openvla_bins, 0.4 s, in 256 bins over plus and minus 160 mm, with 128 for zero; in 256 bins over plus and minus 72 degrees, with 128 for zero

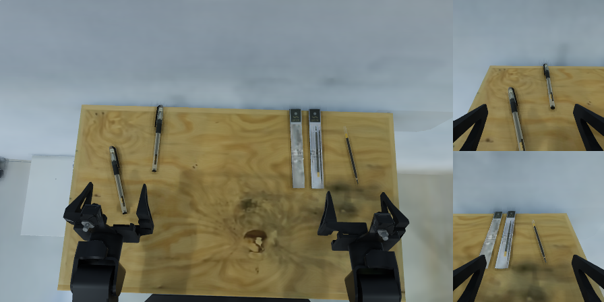R 243 89 727, 1 -83 55, 100 2 0, 99. L -205 73 728, 4 -85 53, 100 3 -3, 99. Camera 816, 0 -22 -98

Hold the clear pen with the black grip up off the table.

128 128 128 128 128 128 253 121 129 139 116 126 122 162
